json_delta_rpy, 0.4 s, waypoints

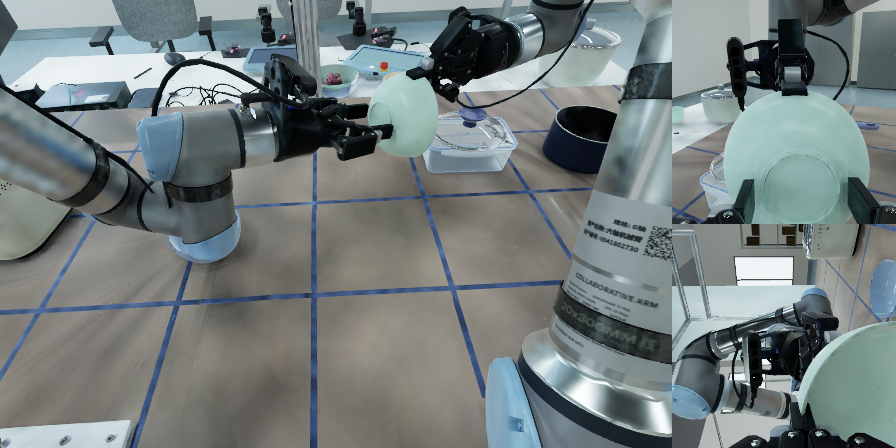R 493 -175 304, -43 90 -5, 2 -5 -100, 3. L 463 -113 250, 42 -89 -18, -90 -43 0, 66. Camera -20 -39 535, 69 -1 -73, -4 -100 -3

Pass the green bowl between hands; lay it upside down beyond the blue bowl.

{"right": {"position": {"x": -0.1, "y": 0.1, "z": -0.2}, "grip": 0.00}, "left": {"position": {"x": 2.3, "y": -2.8, "z": 0.0}, "rotation": {"roll": 0.0, "pitch": 0.0, "yaw": 0.4}, "grip": 0.50}}
